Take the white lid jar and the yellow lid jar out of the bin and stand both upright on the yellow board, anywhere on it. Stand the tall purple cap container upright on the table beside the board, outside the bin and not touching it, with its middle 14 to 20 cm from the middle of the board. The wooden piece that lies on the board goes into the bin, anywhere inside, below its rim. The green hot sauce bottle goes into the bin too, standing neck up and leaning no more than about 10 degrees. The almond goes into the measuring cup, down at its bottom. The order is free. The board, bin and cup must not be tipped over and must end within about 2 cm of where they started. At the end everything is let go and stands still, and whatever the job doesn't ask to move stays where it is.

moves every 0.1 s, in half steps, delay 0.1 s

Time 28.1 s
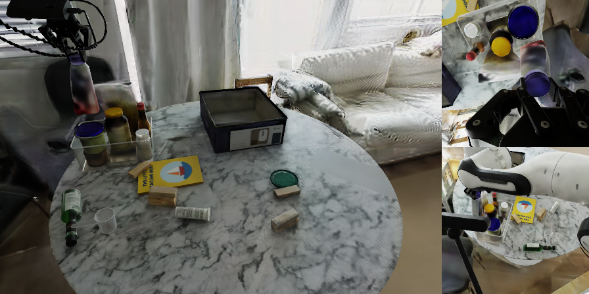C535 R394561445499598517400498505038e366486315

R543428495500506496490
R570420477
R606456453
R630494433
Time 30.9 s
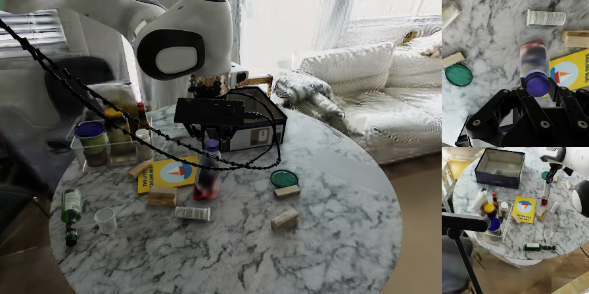C535 R494600388500599514400499508038e397497319

R514500512506500496490
R514500512506500496490
R514500512506500496490
R514500512506500496490
R514500512506500496490
R511502510
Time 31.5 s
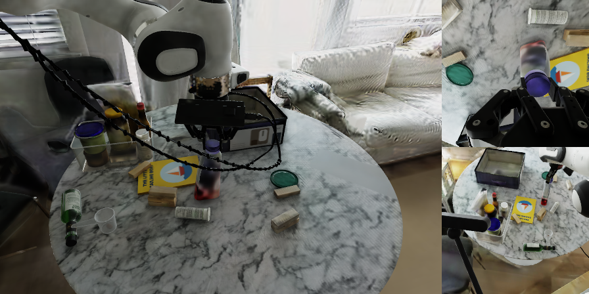C535 R495600389501599515400499508038e397497319

R508500506
R504500504
R503500504
R503500504
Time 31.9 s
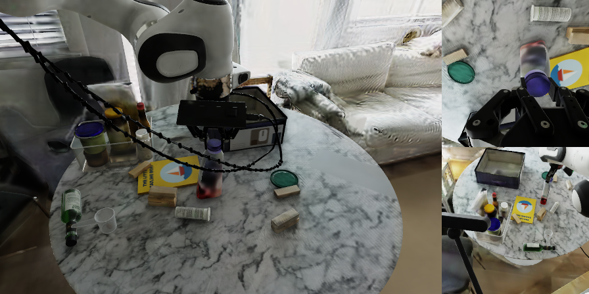C535 R496600389502599517400500508038e397497319

R503500504
hold
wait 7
R498500499499500502537
R498500499499500502537
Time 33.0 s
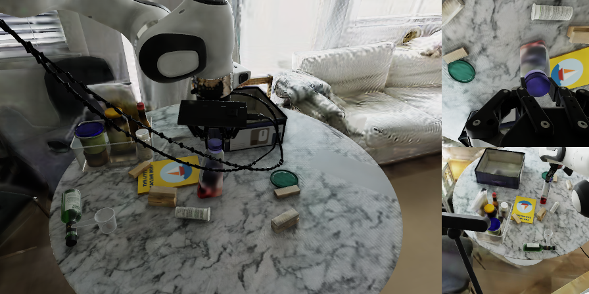C535 R496600390502599517400500508038e397497320

R498500499499500502537
R496502498499500502529
R495504497499500502520
R495506497499500502511
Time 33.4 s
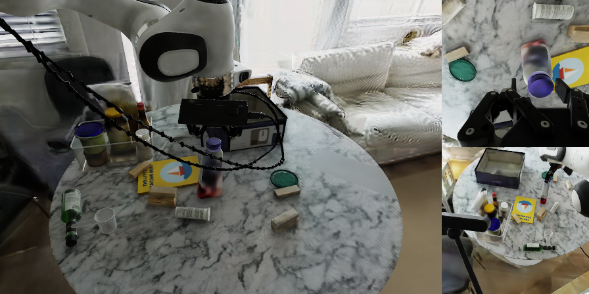C535 R497600390502598518400501508072e397497320

R495506497
R495506497
R496506496
R496504496
R496504496
R495504497
R495504497
R495504497
R496502496
R497502496
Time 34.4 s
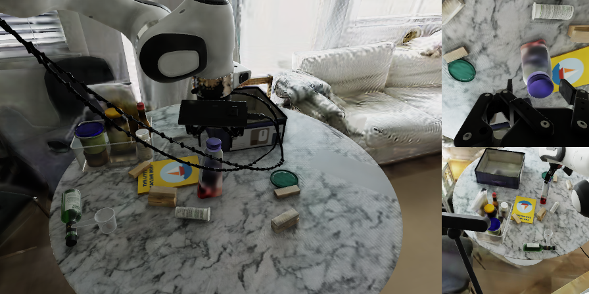C535 R496600390502598517400501507075e397497320

R497476496
R495450497
R471414513
R446384522
R403404546500502500500
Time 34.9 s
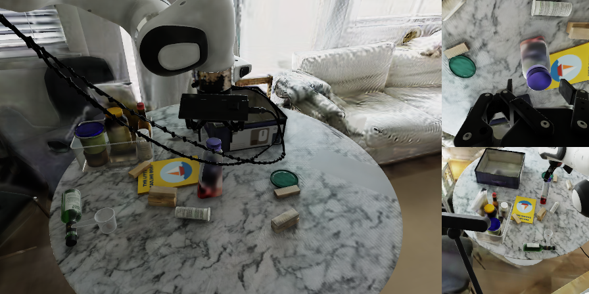C535 R496595392501598519400500506075e396496319

R366438563
R341482572500504500500
R329512573
R333524571499506497500
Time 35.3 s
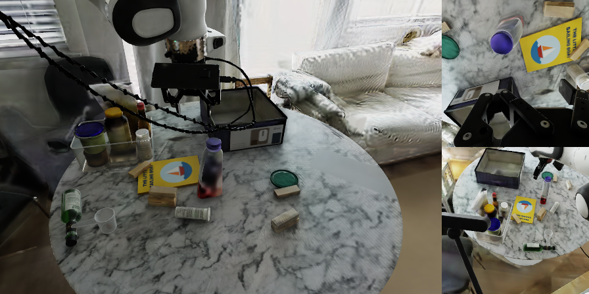C535 R479586405500598521400499505075e389491317

R337524566501508498500
R341520563502508496500
R343516563502508496500
R345514563502506496500
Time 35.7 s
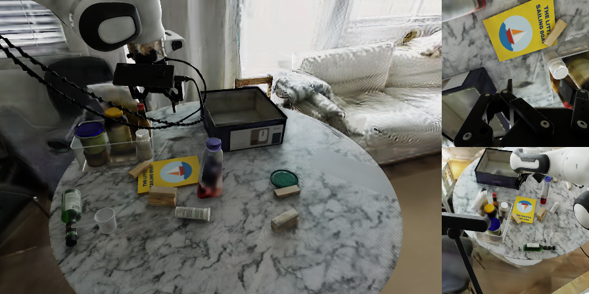C535 R451591422500597522400498507075e381489318

R346514566503506495500
R353514565503506495500
R359514564503506495500
R379514554503506495500
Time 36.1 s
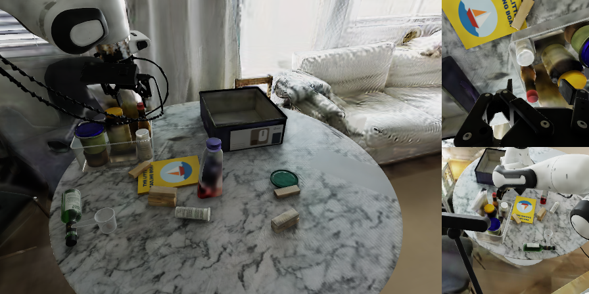C535 R427593435500597524400498507075e375489320

R400514548503506495500
R431516535500506496500
R451514527500506496500
R477510515501506494500
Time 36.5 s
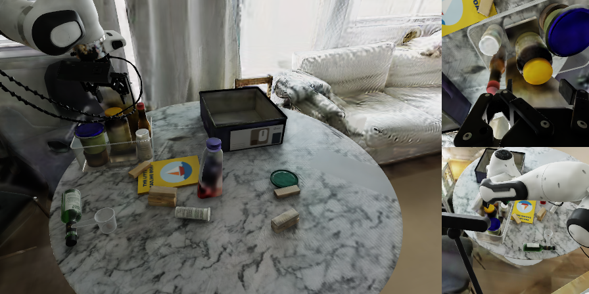C535 R412595442499597526400497508075e371490322

R494504508499506493500
R503500504499504493500
R506500501498504495500
R506500501498504495500
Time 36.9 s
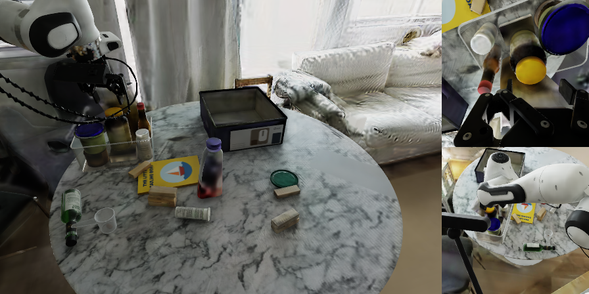C535 R411596443500597526400498508075e371490322

R504500500498504495500
R504500500498504495500
R504500500498504495500
R504500500498504495500
R504500500498504495500
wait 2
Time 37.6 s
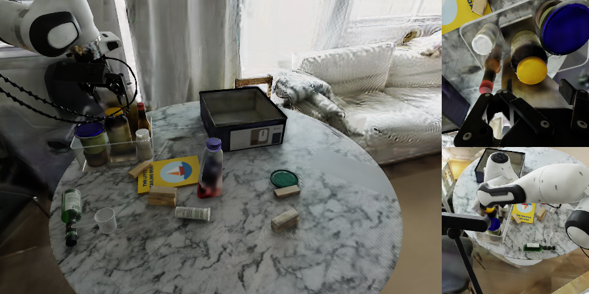C535 R411596443501597525400499510075e370490322

hold
hold
hold
hold
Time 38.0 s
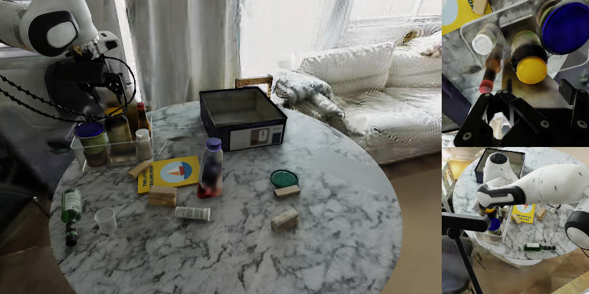C535 R411596443503597525401500510075e370490322

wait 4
R499516502
R501530503500498500500
R499536502
R499540502502496501500
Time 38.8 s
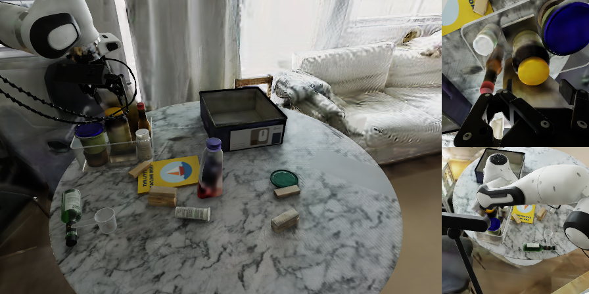C535 R412598443503597525401501511075e370491324

R497534501
R494528499501494503500
R492524498503494504500
R489520499502494505500
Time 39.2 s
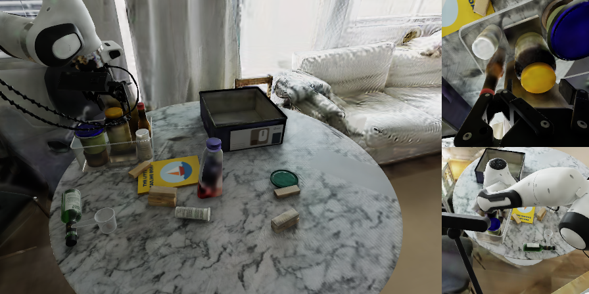C535 R413603444505597524401502510075e370493326

R489520499502494505500
R490520497502496505500
R492516498504496506500
R492512498504496506500
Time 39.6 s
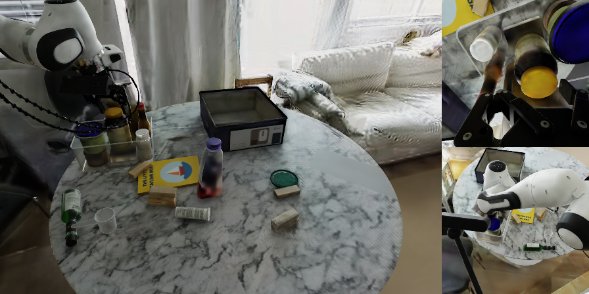C535 R413606444505597524401503510075e370494327

R490506497504496506500
R490504497504496506500
R491502496504496506500
R491502496504496506500
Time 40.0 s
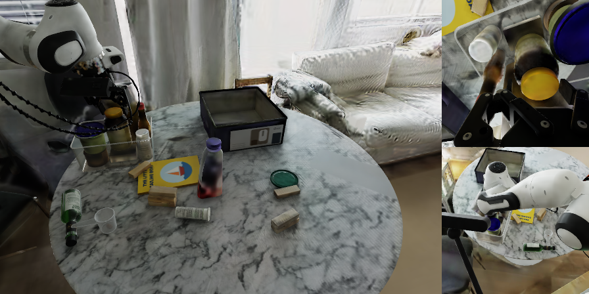C535 R413606444505597524401503510075e370494328

R491502496504496506500
R491502496504496506500
R489502495502496505500
R493502492502496505500
R495500493
R495498493
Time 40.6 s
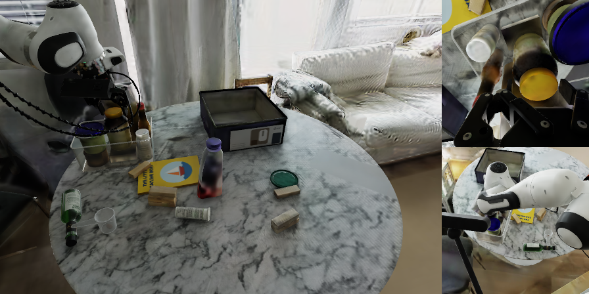C535 R412607444503597525400501509075e371494328

R494498495
R494498495
R494498495
R496498494
R496496494
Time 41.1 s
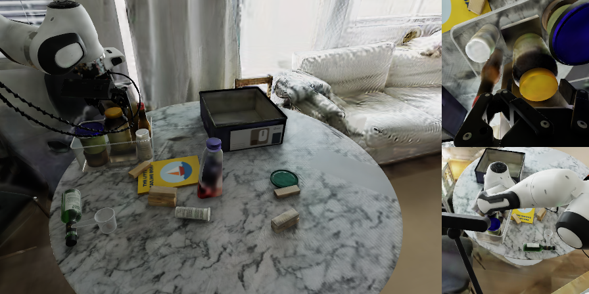C535 R412607444503597525400501508075e371494328

R496496494
R496496496
R496496496
R496496496
R496496496
R496496496
R496496494500500500460
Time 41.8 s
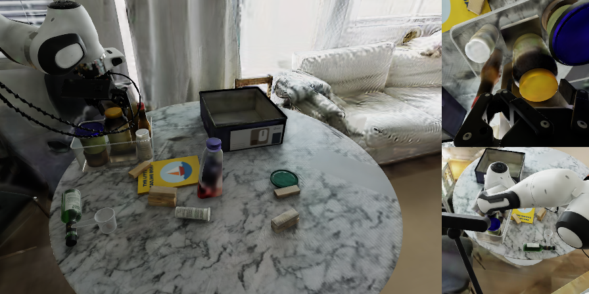C535 R412607444502597526400500508075e371494328

R496496494500500500460
R496494494500500500460
R498494495500500500460
R496498494499500502460
